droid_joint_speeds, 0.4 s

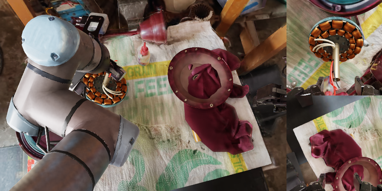R joints 60 -117 129 -108 -77 -9, 369 -289 212, 20 14 -97, 31 93 20, 56. L joints 56 -80 119 -153 -91 14, 553 82 139, 34 -26 -91, 72 69 7, 60. Camera 243 56 714, 33 -9 -94, -12 -99 5

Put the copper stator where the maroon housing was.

[0.00, 0.00, 0.00, 0.00, 0.00, 0.00, 0.35, 0.01, 0.04, 0.09, -0.13, -0.02, 0.02, 0.31]
